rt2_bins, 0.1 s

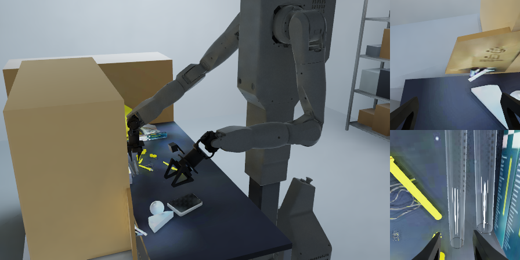R 596 -350 45, 0 -1 -100, 99 -12 0, 33. L 603 279 225, 80 5 -59, -4 -99 -14, 89. Base. Camera 984 1446 869, -36 -87 -34, -93 38 0

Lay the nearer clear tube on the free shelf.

0 127 129 124 129 129 127 189 128 128 128 128 128 128 2 128 128 128
